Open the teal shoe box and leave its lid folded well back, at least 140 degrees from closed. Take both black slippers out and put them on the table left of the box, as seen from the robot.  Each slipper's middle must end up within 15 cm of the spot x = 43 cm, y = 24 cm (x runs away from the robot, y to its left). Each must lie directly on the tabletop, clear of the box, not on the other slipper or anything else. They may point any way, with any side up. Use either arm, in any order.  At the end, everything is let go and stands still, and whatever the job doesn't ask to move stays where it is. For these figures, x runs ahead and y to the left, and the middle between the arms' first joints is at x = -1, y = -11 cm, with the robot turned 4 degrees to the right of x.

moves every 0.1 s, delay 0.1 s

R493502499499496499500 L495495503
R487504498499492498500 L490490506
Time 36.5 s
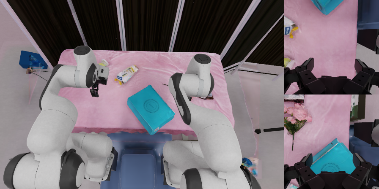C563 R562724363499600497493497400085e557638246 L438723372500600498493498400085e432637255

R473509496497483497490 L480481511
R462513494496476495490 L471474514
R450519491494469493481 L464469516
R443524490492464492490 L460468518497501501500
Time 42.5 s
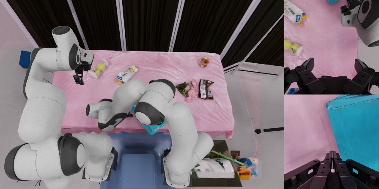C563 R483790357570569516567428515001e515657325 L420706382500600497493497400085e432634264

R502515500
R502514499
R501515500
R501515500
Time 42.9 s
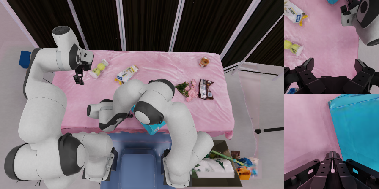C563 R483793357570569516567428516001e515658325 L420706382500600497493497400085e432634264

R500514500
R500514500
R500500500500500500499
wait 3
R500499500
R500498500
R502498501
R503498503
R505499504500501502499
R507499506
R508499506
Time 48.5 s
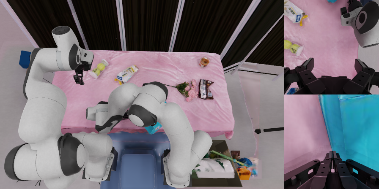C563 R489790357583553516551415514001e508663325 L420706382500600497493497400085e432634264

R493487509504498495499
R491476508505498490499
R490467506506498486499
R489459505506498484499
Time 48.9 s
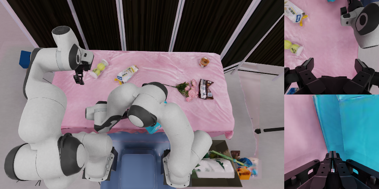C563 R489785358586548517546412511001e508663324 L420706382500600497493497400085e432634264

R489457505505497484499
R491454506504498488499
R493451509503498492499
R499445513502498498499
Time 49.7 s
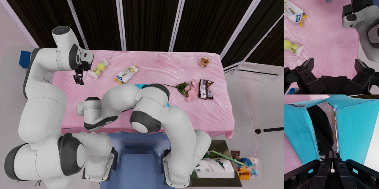C563 R489754361592534520533406508001e512654316 L420706382500600497493497400085e432634264

R537437523496499517499
R542444525495499522499
R545448526495499524499
R550454529496499525499
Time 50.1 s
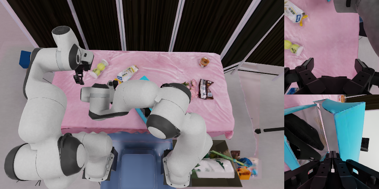C563 R498735369586548518547412512001e528640307 L420706382500600497493497400085e432634264

R552460531496499524499
R555468534496499524499
R556475536496500523499
R557484538496500523499
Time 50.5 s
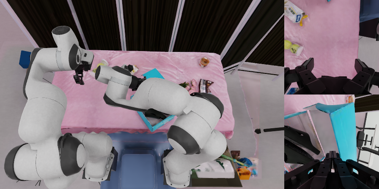C563 R513721380571568515566427516001e546632293 L420706382500600497493497400085e432634264

R557490540496500523499
R557499541496499522499
R556505542496499522499
R554513541496499521499
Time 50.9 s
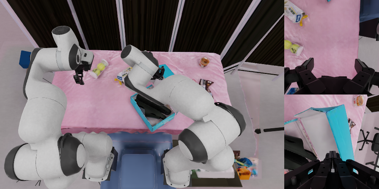C563 R532717392554584511582445519001e556630285 L420706382500600497493497400085e432634264

R552519541496499521499
R546524539496500519499
R542528537497500517499
R534531535497500515499 L509503499
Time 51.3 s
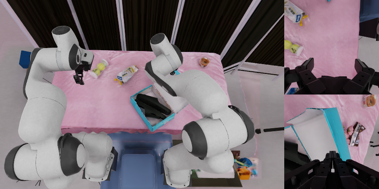C563 R550721402534594507592466521001e560630286 L420706382500600497493497400085e432634264

R528535534497499513499 L519507498
R520532530497499510499 L538514495
R515527527497499508499 L554519493
R502507519498500504499 L569524491501500498500
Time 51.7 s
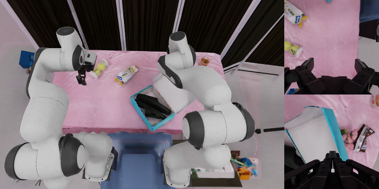C563 R560729408520598505596480521001e561630291 L425708382498600497493497400085e432634264

R492488513 L576526488
R483464500 L577527486502500498500
R479447486 L577527486502500498500
R493446462 L576527486502500498500
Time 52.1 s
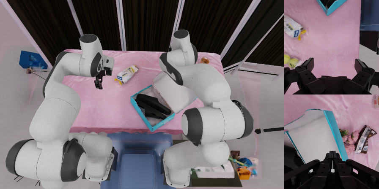C563 R560727409517598504596482522001e561630291 L446716380498600497493497400085e432634263

R509450441 L575527487
R531465425 L575527488
R546480415 L576528490
R557490411 L577530492
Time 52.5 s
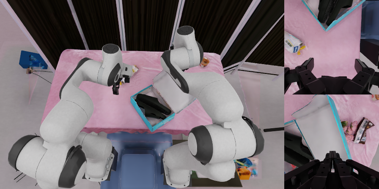C563 R561713395515599502596485521001e565631275 L469723375498600500493500400085e433634264

R562495411502499498499 L578532493498499497500
R562495412502498497499 L579533494498499497500
R562493413503498497499 L580532494498500497500
R559492417503499496499 L574527496497500498500
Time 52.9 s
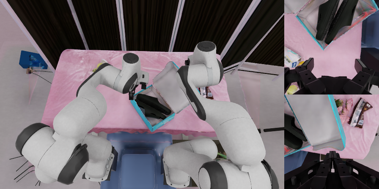C563 R578711369514599501597487522001e570638249 L490732371498600502493502400085e436632270

R557492421504499496499 L569523497496500498500
R547493436504500496499 L553516500496499497500
R539494449503500496499 L540511503496499497500
R527495469502500495499 L525506505497499498500
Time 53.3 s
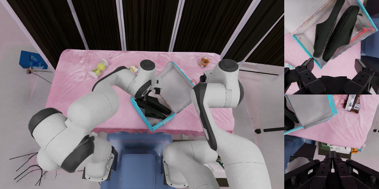C563 R592710347513599503597487522001e570653227 L507739369498600502493502400085e441631279

R519496484501500495499 L515503505
R514497494500501495499 L510501505
R512498498499501494499 L508500504
R513497499499501494499 L507500504
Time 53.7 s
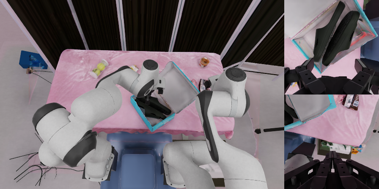C563 R594709341512599505597487523001e569660220 L510740369499600501493501400085e442630283

R513497499499501494499 L507500504
R511496499499501496499 L507500503
R507497500500501497499 L505501502
R505497500 L503501501
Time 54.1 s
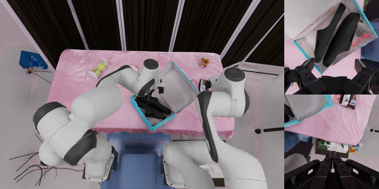C563 R596709341516599504596484523001e569660220 L512740370500600501493501400085e442630284

R503497500
R501498500
R500498501 L498499499
R500498501 L498499499
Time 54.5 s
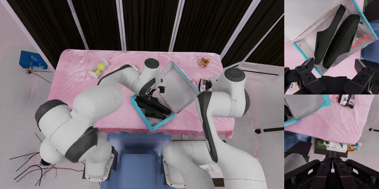C563 R597709340517598504596483523001e568660220 L513740370500600500493500400085e443630285

R500498501 L498499499
L498499499
L497499499
L498498499
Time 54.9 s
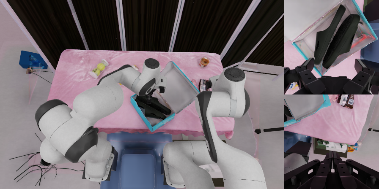C563 R597709341517598505596482522001e568660220 L513740370500600499493499400085e443630285

L498498500
L498498500
L498498500
L498498500
L498498500
L498498500
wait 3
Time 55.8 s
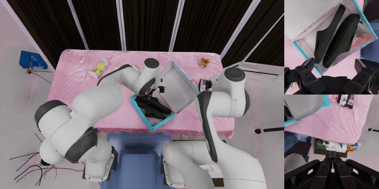C563 R597708341517598505596482522001e568660220 L512740370500600500494500400085e443630285

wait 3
L504509494500504500500
L509516489500508500500
L518530479500515500500
L526542472500521499500
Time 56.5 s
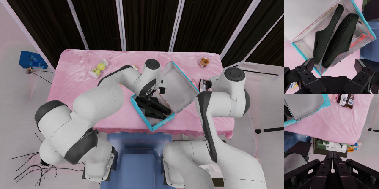C563 R597708341517598505596482522001e568660220 L513741368499600500491500400085e443630285

L533554466500526499500
L537561464499528499500
L532564470499524499500
L527565478498520499500
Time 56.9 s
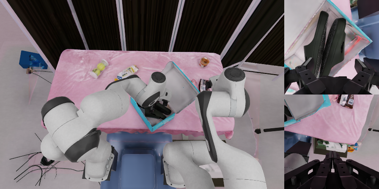C563 R597709341517598504596482522001e568659220 L520753358499600501470501405085e446631288

L518562488498513498500
L512560495497508498500
L509549498498503498500
L507539500
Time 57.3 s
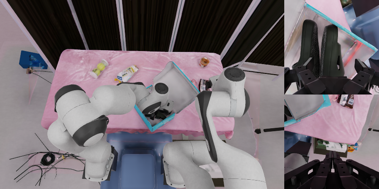C563 R597709341517598504596482522001e568659220 L524768354499600501457500410085e450632300

L506527501
L506518501
L506511501
L506508501
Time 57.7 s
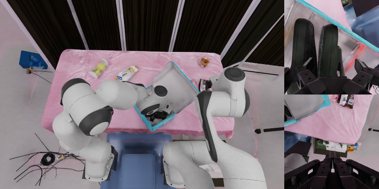C563 R598709341517598504596482522001e568659220 L524775354499600500457499410085e453634308

L506507501500500499460
L506507501500500499460
L506507501500500499460
L506507500499500499460
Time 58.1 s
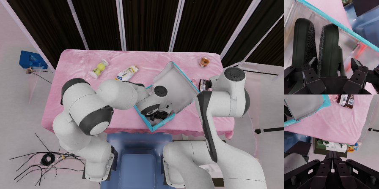C563 R598708341517598504596482522001e568659220 L524776354499600501457500410063e453634308

L506507499499500499460
L505506499499500499460
L504505499499500499460
L504505499499501499460
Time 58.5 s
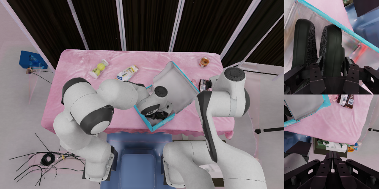C563 R598708341517598504596482522001e568659220 L525776354499600501457500410045e453634308

L504505499
L504505499
L503505499
L503505499
L503505499
L503505499
L503505500
L503505500
L503505500
L503505500
L503505500
L503505500
L503494500
L503483500
L502458500
L502434499
L499410499
L497394498
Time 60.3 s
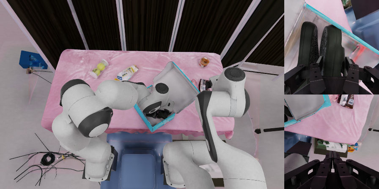C563 R597709341517598504596482522001e568659220 L527769355500600498458498409045e452633304

L475400500502500500490
L454413501502497499490
L427447505501494499490
L409477507500492498490
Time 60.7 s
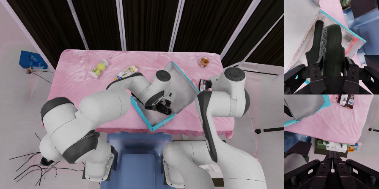C563 R597709341517598504596482522001e568659220 L521743358498600500461500408045e443631285

L398500507499491498490
L394512506498490498490
L395513506499490497490
L399510507500490497490
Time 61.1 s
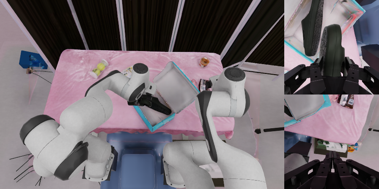C563 R597709341517598504596482522001e568659220 L493742364497600499471498404045e436632272

L401508509502490497490
L402507510503490498490
L405513510504491499490
L410519510503492499490
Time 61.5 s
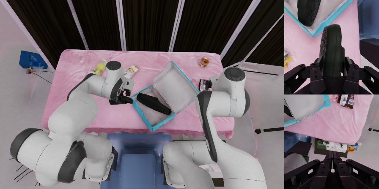C563 R597709341517598504596482522001e568659220 L464746369499600497485497401045e433633267

L426534506503495500490
L441546504502497500490
L462560502
L476568501
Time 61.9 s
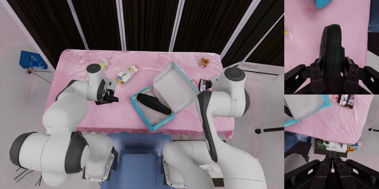C563 R597709341517598504596482522001e568659220 L441755373500600501494501400045e434632271

L486563500498503500490
L491555500498503500490
L493537501498503500490
L494522501500503500490
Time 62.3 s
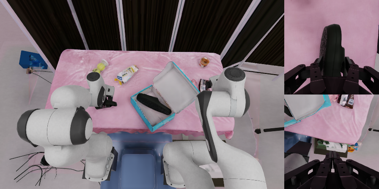C563 R597709341517598504596482522001e568659220 L438773372500600500494500400045e435630288

L494508502
L500500500500500500490
hold
hold
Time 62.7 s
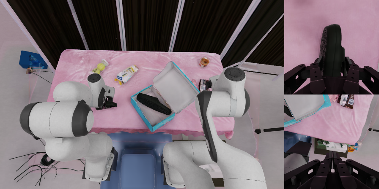C563 R597709341517598504596482522001e568659220 L437776373500600500494500400045e435630294

hold
L501500499500500500540
L501500499500500500540
L501500499500500500540
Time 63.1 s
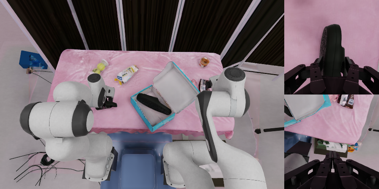C563 R597709341517598504596482522001e568659220 L437776373500600500494499400048e435630294

L501500499500500500534
L501500500500500500522
L501500500500500500510
hold
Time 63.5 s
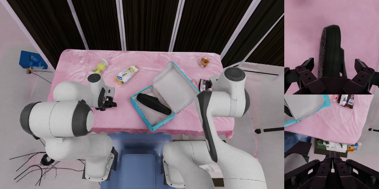C563 R597709341517598504596482522001e568659220 L437776373500600499494499400085e435630294

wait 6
L499494500
L499487500
L499473500
L499459500
L502436500
